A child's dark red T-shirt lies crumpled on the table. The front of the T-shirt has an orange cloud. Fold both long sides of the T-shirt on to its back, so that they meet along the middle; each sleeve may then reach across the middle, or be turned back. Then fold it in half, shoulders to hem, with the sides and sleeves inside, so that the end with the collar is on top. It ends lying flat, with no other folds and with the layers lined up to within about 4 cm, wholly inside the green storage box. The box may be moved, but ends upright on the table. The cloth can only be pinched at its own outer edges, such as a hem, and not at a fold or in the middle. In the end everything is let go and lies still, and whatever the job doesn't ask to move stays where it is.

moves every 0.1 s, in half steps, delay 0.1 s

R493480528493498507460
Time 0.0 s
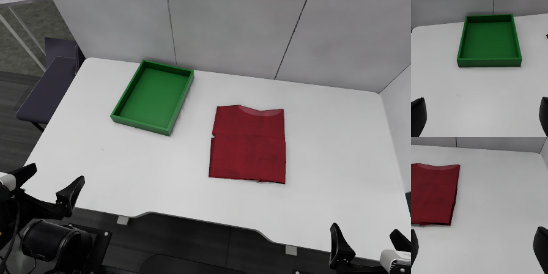C561 R574612268513546588599495488100 L424609294518550585597505477100

R488460553485494517460
R473442595478492524460
R466432624478490533460
R473450595488496521472
R464464602487496519489
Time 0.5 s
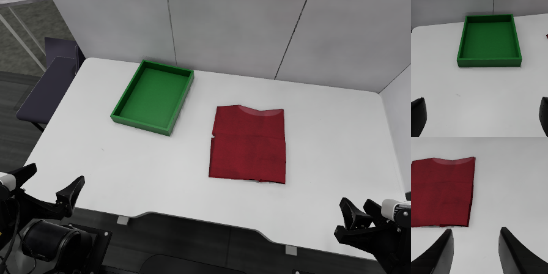C561 R570606280503559581600505493038 L424609294518550585597505477100

R456476616483500515500
R443488641479502516500
R436502646479502516500
R424524638479498516500
R417538631480498514500
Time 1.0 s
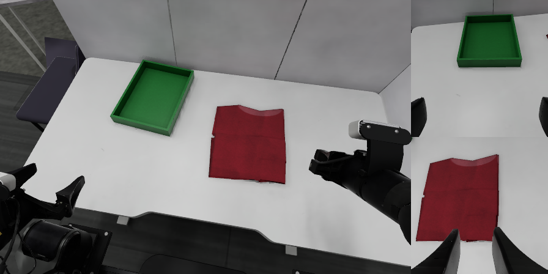C561 R559604306492572569598517493027 L424609294518550585597505477100

R409554621480498514500
R405566613480500512500
R403574603482500512500
R402584596483500509500
R401596581483502507500
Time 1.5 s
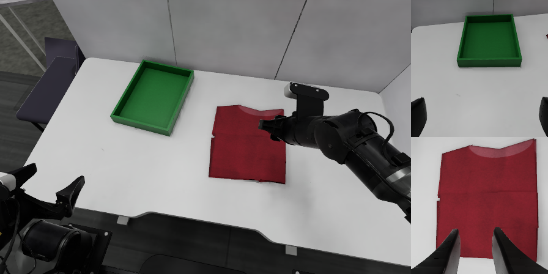C561 R540620328486583554597522492027 L424609294518550585597505477100

R401602571483502507500
R401610559485502505500
R404612552487502505500
R416604542489502504500
R429590534490500502500
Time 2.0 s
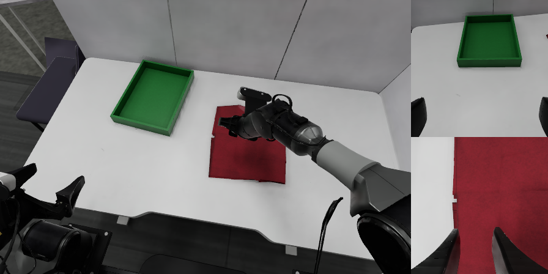C561 R520644339484590541597523488027 L424609294518550585597505477100

R448566526494500501500
R459548522496500503500
R475524517
R486506513
R492498512
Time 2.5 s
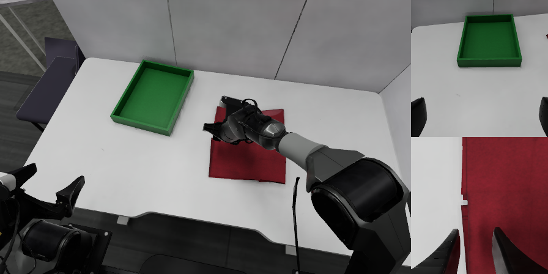C561 R512657342484592536597522487027 L424609294518550585597505477100

R494496509
R494496509
R496498509
R495498507
R497498505
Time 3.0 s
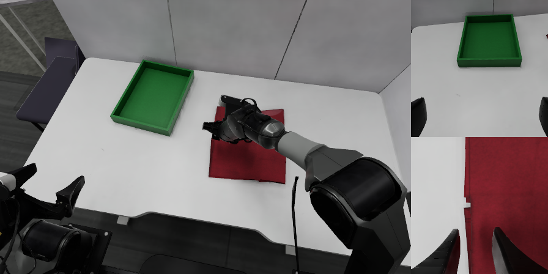C561 R511657343483592536597523487027 L424609294518550585597505477100

hold
hold
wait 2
R496512501
R494522503
R489536504500498500500
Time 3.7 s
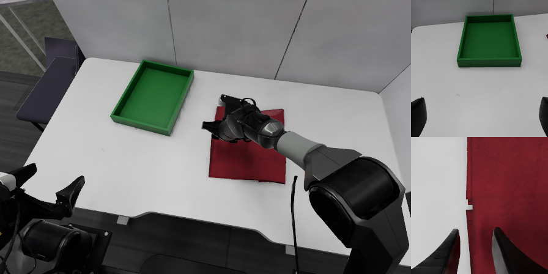C561 R511657344483591537596523487027 L424609294518550585597505477100

R487544505
R487544505
R489538504
R492528503
R494518503
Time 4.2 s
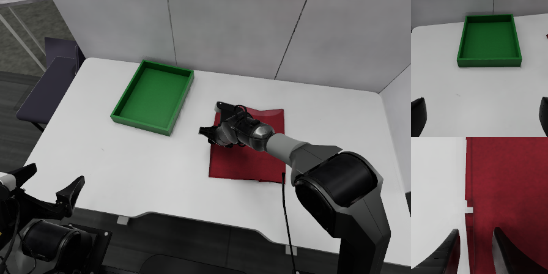C561 R508666344483592536596524487027 L424609294518550585597505477100

R498508502
hold
hold
hold
R502506500
R502512500
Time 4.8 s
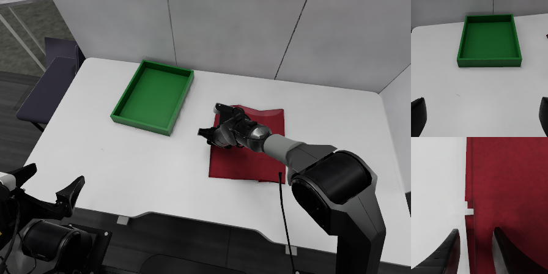C561 R508668345482591536596524487027 L424609294518550585597505477100

R500512500
R502510498
R503506495
R501504496
R502504498
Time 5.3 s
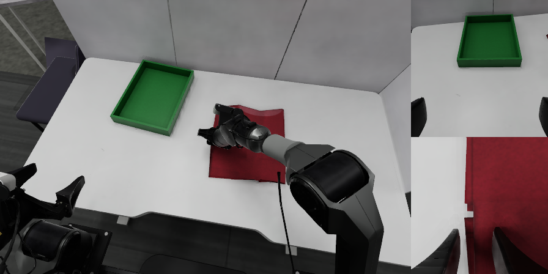C561 R508669345482591537596524487027 L424609294518550585597505477100

R504504497
R504504497
R502502498
R502502498
R502502498
R502502498
hold
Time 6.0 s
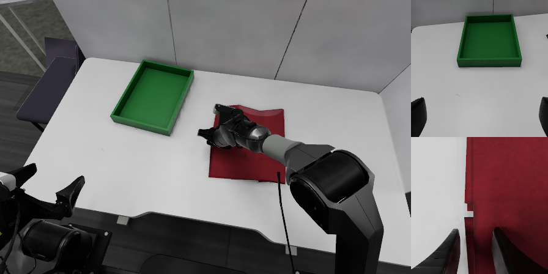C561 R508669345482591537596524487027 L424609294518550585597505477100

hold
R502506500
R502512500
R500512500
R500508500
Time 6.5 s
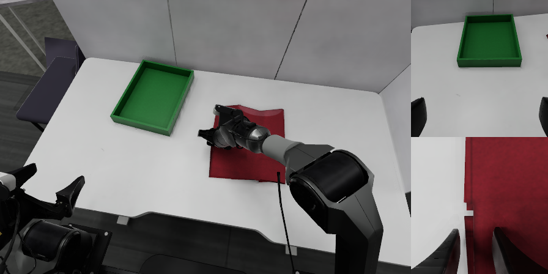C561 R508670345483591537596524487027 L424609294518550585597505477100

R502508498
R502508498
R502508498
R502508498
R504506497
R503506495
R501506496
R502506498
R502506498
R502504498
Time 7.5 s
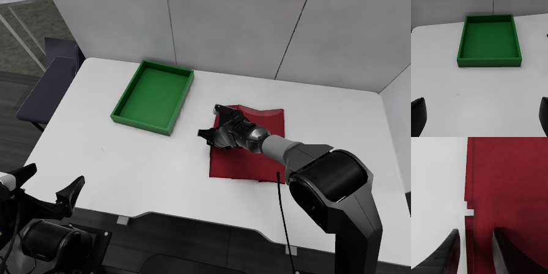C561 R507670345482591538596524488027 L424609294518550585597505477100

R502504498
R502504498
R502504498
R502504498
hold
R502502498
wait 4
R502502498500498498474
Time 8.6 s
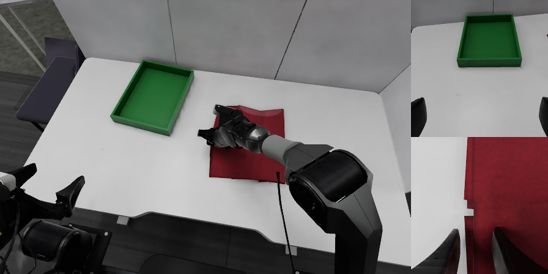C561 R507670345482591538596524488027 L424609294518550585597505477100

R502502498500498498473
R502502498500498498487
R500498500500500500490
R500498500500500500490
R500498500500500500490
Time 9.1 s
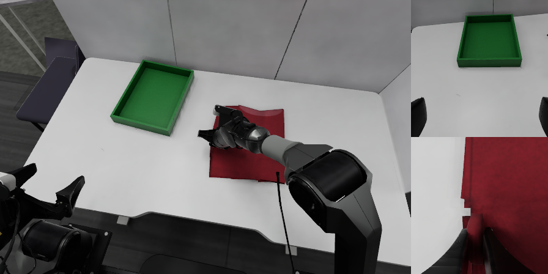C561 R508670345482591537596524488012 L424609294518550585597505477100

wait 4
R488492482499494504490
R477486464499488508490
R460486438497476507490
R445484423495468507490
R440486416495462507490
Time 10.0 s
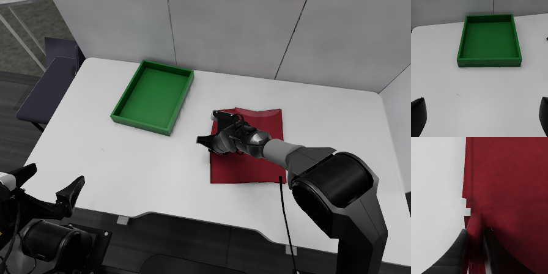C561 R505670338478592533597524495012 L424609294518550585597505477100

R439484412495460507490
R443486411495460507490
R445486411495458507490
R452486419495462507490
R459486430495468507490
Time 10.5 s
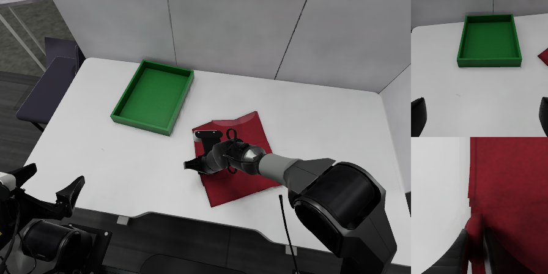C561 R495670321469593521594528518012 L424609294518550585597505477100

R468486449497476507490
R475486462499482506490
R484486479501490504490
R488486492501494504490
R492486499
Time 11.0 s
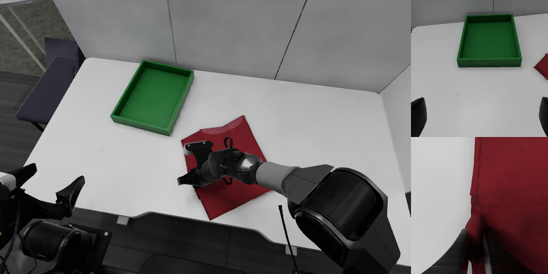C561 R490670310464592512589531532012 L424609294518550585597505477100

R492486501
R492486503
R494486503
R494486503
R495488505
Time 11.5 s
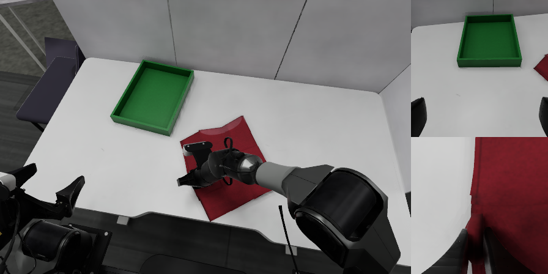C561 R489670309464592511589531533012 L424609294518550585597505477100

R495488505
R495490505
R495492505
R497494505
R497494505
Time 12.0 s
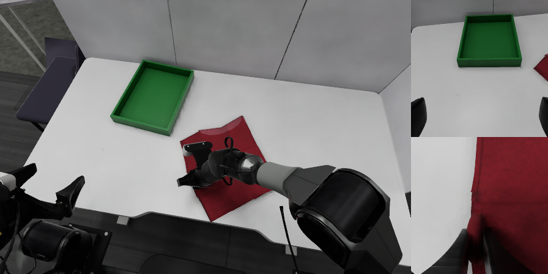C561 R489669309463592510589532533012 L424609294518550585597505477100

R497496505
R497496505
R499498504
R499498504
R498498502
R498498502
R498498502
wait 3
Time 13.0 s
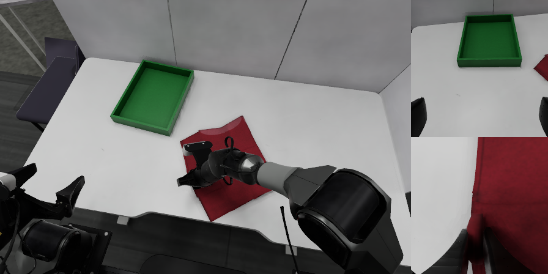C561 R489669309463592511589532533012 L424609294518550585597505477100

hold
hold
hold
hold
hold
R507478505496502511490
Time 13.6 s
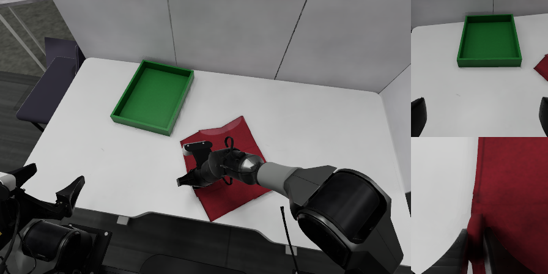C561 R489669309463592511589532533012 L424609294518550585597505477100

R516458507492502522490
R537436511497504527490
R557428514498506525490
R568426514503508518490
R572428513505508513490
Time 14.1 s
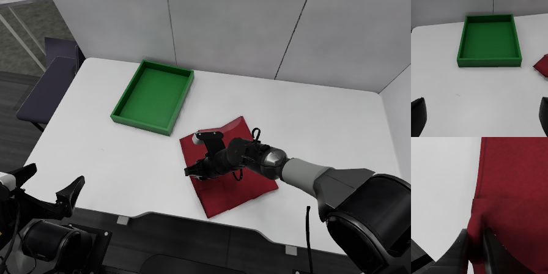C561 R493656313449585514584545531012 L424609294518550585597505477100

R576432512500504510490
R576434512496502509490
R578436514493500507490
R576432516493500505490
R577428518
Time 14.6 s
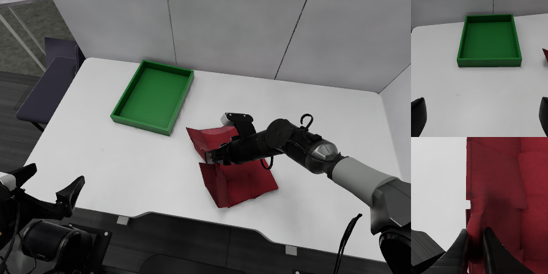C561 R507641318443580518581551528012 L424609294518550585597505477100

R577428518
R579430518498500498490
R581432520
R583436521504506499490
R588440522508510501490
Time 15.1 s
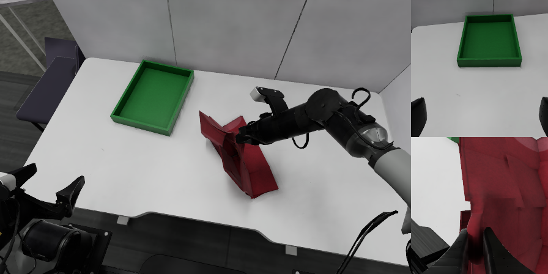C561 R522625324442579519581552529012 L424609294518550585597505477100

R590442522512510500490
R590442524514510499490
R592460524513508494490
R595476521512506490490
R599504518509502482490
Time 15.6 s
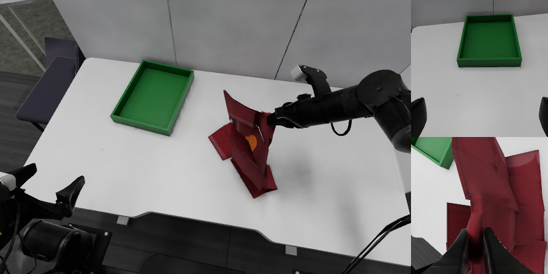C561 R540613330445577532583548527012 L424609294518550585597505477100

R603522517508500478490
R601544516503500485490
R594564515497500494490
R590578516494500501490
R584584513491500506490
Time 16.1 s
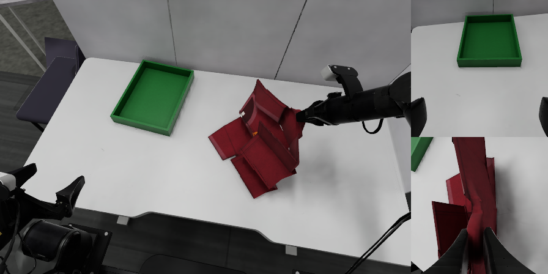C561 R559618334453580537588538529012 L424609294518550585597505477100

R579588510489500504490
R575590510486498503490
R571592509488498502490
R571590511489498504490
R569590510491498504490
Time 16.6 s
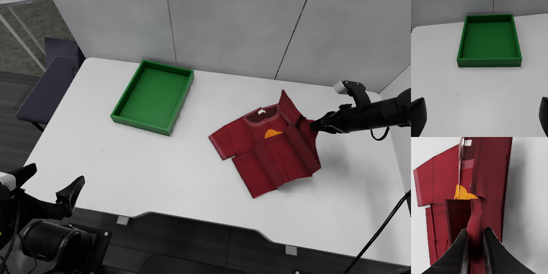C561 R574635337451582531587541527012 L424609294518550585597505477100

R567592510491498506490
R559582509493498505490
R552572507493498505490
R539554503495500505490
R529542501495500505490
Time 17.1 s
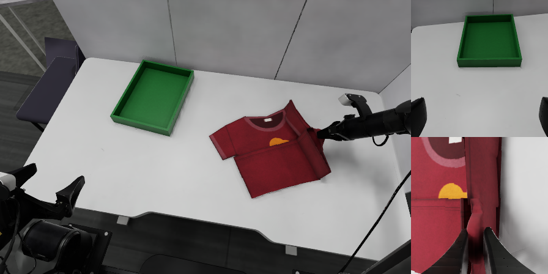C561 R585650340450582527586544527012 L424609294518550585597505477100

R516526497495500505490
R509516496
R505510493
R502510491
R502510489
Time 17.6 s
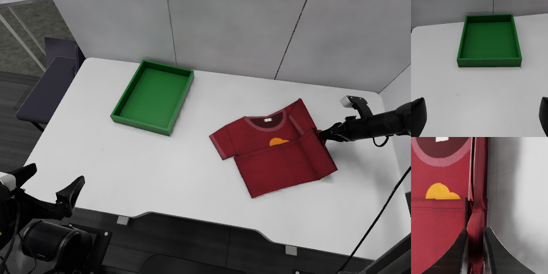C561 R589654341450582527586544526012 L424609294518550585597505477100

R502510489
R501508492
R499504494
R497502496
hold
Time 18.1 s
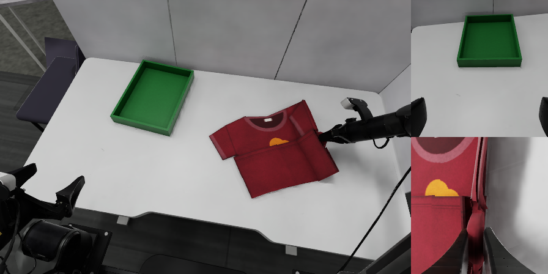C561 R589655340448582525585546525012 L424609294518550585597505477100

hold
hold
R500500500500500500516 L500500500500500500460
R500500500500500500516 L500500500500500500460
R500500500500500500512 L500500500500500500460
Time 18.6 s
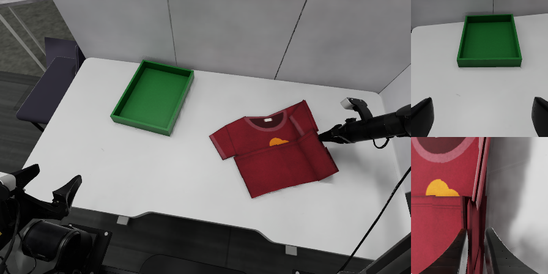C561 R589655340448582525585546526020 L424609294518550585597505477077

L500500500500500500460
L500500500500500500472
L500500500500500500487
hold
hold
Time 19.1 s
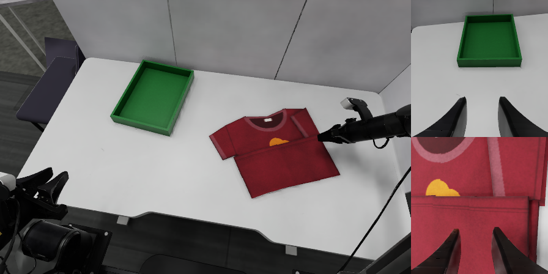C561 R589655340448582525585546526026 L424609294518550585597505477027

hold
hold
R504488501495508495500 L512472518494506503500
R509476502490516492500 L521444539491512508500
R509466502483526487500 L541412570486520511500
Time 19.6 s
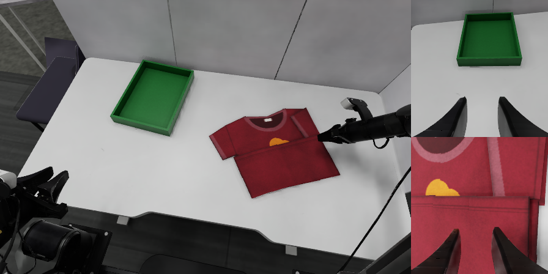C561 R589655340449582525586546523026 L424608295518553583597505476026

R509458506483530483500 L558392593486524513500
R501470506481534483500 L576398612486526515500
R495484505479536486500 L587414620486526515500
R491500504479538488500 L599438626486524515500
R487508505481540487500 L599454630488520514500
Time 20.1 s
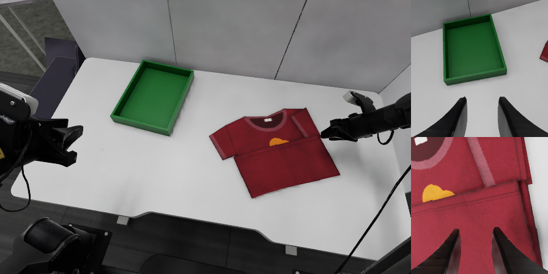C561 R590651339460589521591541497026 L437591314526566571590511457026

R486514503483540487500 L607478627488520514500
R484516501483542487500 L616494623488522512500
R484516501485542486500 L625514615490524512500
R484514501487544486500 L628526610490524512500
R484514501489544486500 L630544600492524512500
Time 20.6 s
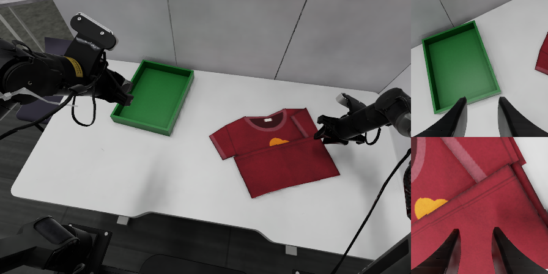C561 R587655339472595516589532467026 L458591339526577559582515445026

R484512503492544487500 L633552593492522512500
R482510503494544487500 L633568581492522512500
R483508505495544487500 L632578573494520511500
R483508505499544486500 L625588562494520511500
R481506506502546487500 L624596556496520511500
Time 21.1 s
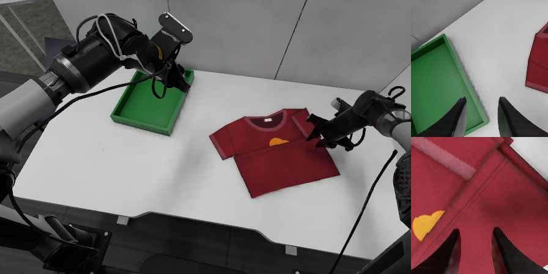C561 R583659338485598514577521439026 L484606356526584547571517432026

R479504506504546487500 L621604547496520511500
R477502508506546489500 L619610539496520511500
R475502509508544490500 L613618528496520511500
R473500509511544492500 L609622518498520511500
R469498510513544494500 L601628508498520511500
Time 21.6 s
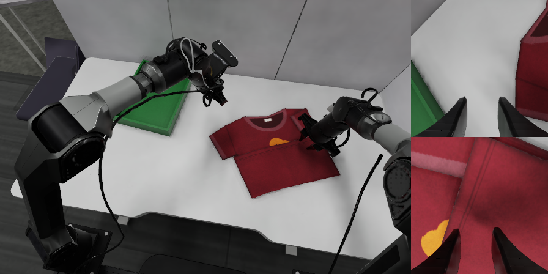C561 R579661337497599516555515418026 L507631364523589538560518422026

R467498510513546495500 L598630500498520511500
R470496512513540495500 L585616496498518509500
R474494511514534497500 L575600496499516506500
R479492510514524497500 L557572498501512504500
R483492509512518498500 L544550498503510504500
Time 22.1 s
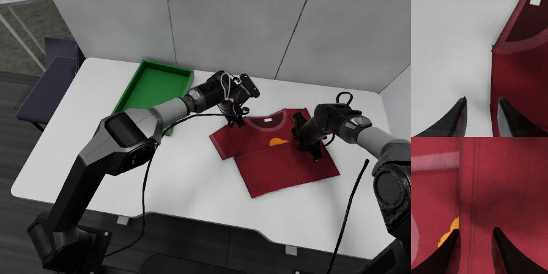C561 R573662338506598520530518406026 L522658363520593532550518415026

R489492508510510498500 L528524499502506502500
R493492505508504499500 L516506499
R495492505506500499500 L508498501
R495492505506498499500 L504496501
R495490507506498497500 L504496499
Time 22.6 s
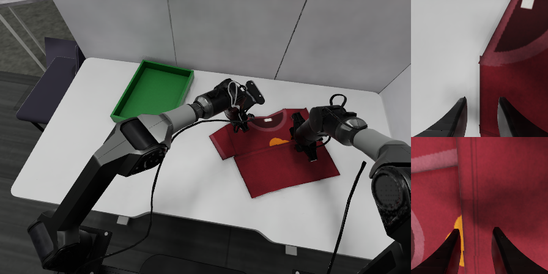C561 R572662338507597522523520405026 L526663363520593532547519414026

R495490507506498497500 L504498497
R497492505
R498496502
hold
hold
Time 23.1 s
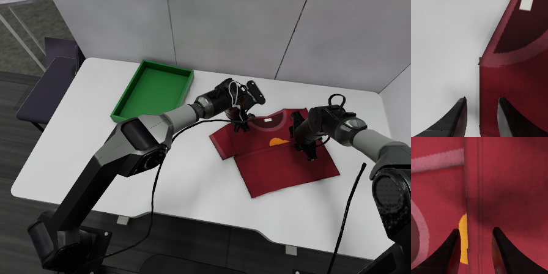C561 R571661339508597525525522406026 L527662363520593532547520414026

hold
hold
R495510505500498500500 L503508506
R490520510 L506516509
R484534515500494500500 L508528513
R481548520498494500500 L509536517
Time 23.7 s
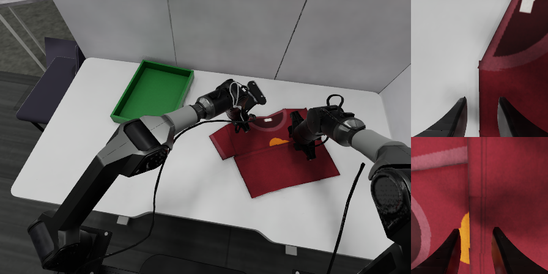C561 R570662340508596525526523406026 L528664364521592532546520414026

R488548521 L503538516
R491544520 L496536513
R497532517 L494528511
R499524514 L496520513
R498514513 L498514513
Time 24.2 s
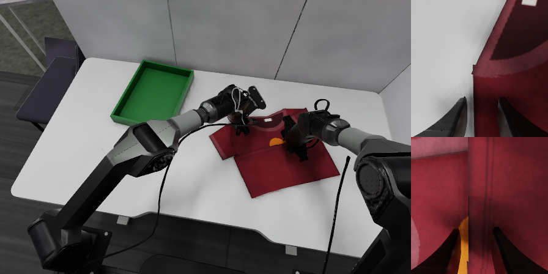C561 R568670341508597524528521406026 L529670364519593531545520413026

R498512511 L498514511
R498512509 L498514509
R498512509 L498514509
R497512507 L496514509
R497512507 L495514507
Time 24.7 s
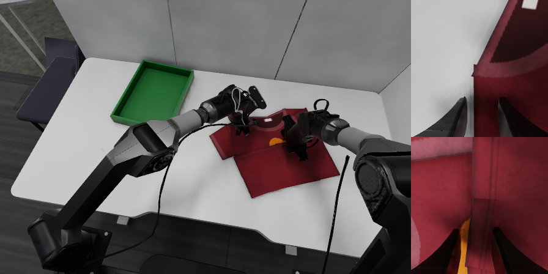C561 R569670342508597525528522407026 L529670365520593532545520413026

R497510507 L495514507
R497510505 L494512503
R498510502 L494512501
R498510500 L494512501
R498510500500500502474 L494510501498500500474
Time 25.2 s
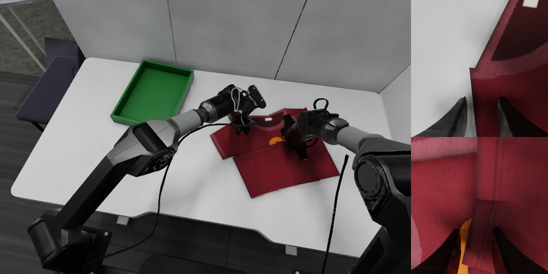C561 R569670343508596525528522407026 L529670366521592533546520413026

R498510500500500502474 L494510501498500502474
R499512496498500500487 L491512498496500503487
R501508492496500501489 L493508495498500502489
R502508489494500501489 L493508497498500502489
R502508489496500499489 L495508497498500502489
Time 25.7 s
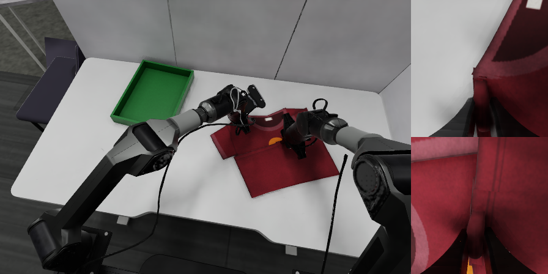C561 R568671344507596528528525407012 L529670366522592533546520414012

R500506490 L495508495
R501506492 L493506497
R503506493 L495506495
R501506494 L495506495
R501504496 L493508497
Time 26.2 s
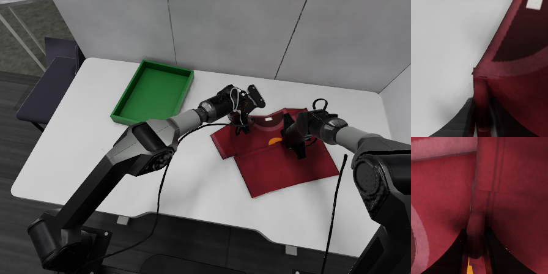C561 R568671344507596528528525407012 L529670366523592533546520414012

R501504496 L495508495
R501504496 L495508495
R501504496 L493506495
R492492503502492502490 L479492494499490506490
R484480511507484503490 L464480490503482508490
R467480520507468505490 L438480475501466508490
R454480529507456505490 L426482463503456506490
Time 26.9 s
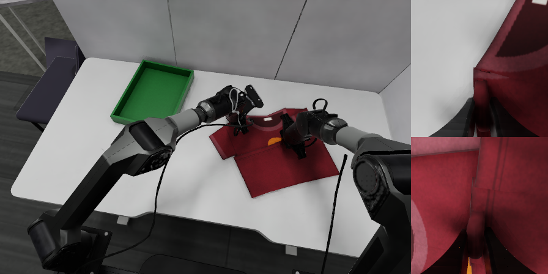C561 R567671344505596528533524409012 L525670366518592535550522416012

R445480533507448503490 L427482448504448501490
R441480533507444503490 L438484438504446497490
R442482525507442503490 L446482427504444497490
R444482518507442503490 L454482419504444497490
R445482512507444503490 L459482412504444497490
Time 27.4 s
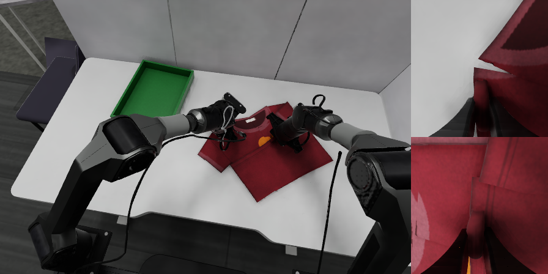C561 R558671347493596527562525426012 L509670355501592540576525440012

R443482509507444503490 L460482408504444497490
R441482501507444503490 L464482403504442499490
R438482493505444503490 L469480398504442499490
R441480491505446503490 L473480397504444501490
R443476488507448505490 L475480399504446499490
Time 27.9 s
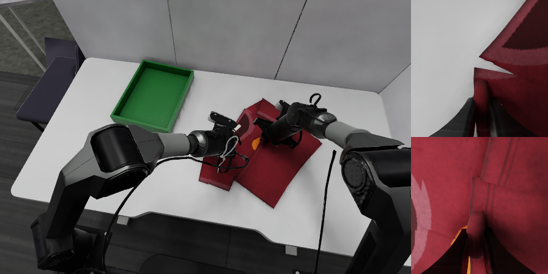C561 R549671346482596523584527452012 L503670338487591539592526469012

R470446491511464514490 L483478428504462499490
R493418495513478524490 L489478453504474499490
R524396496513490526490 L498478476502488498490
R549382499516498521490 L504478487502494498490
R564384496515500517490 L504478491
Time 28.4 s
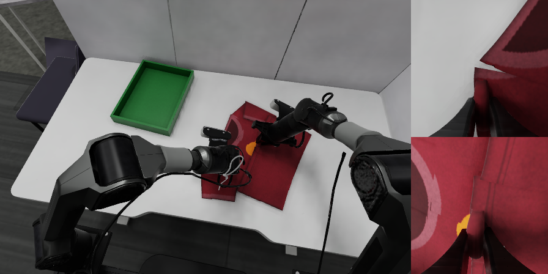C561 R543665342468593517589536474012 L499670326477590537596528492012

R570388493515500514490 L504476491
R573394488512500512490 L504476491
R575396488512500510490 L506476491
R579402487514502508490 L505480493
R585406488518504507490 L506486497
